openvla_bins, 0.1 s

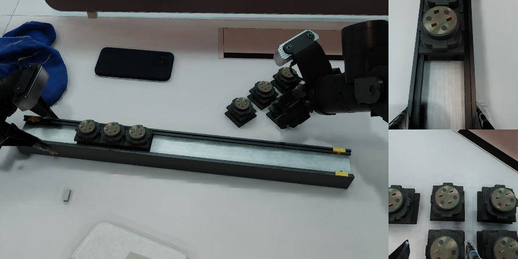R 162 -53 698, -43 -2 90, 79 -49 37, 49. L -251 1 682, 70 49 51, -13 80 -59, 54. Camera 593, 0 -58 -81

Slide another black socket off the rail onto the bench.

111 131 122 128 119 115 143 128 128 128 128 128 127 37
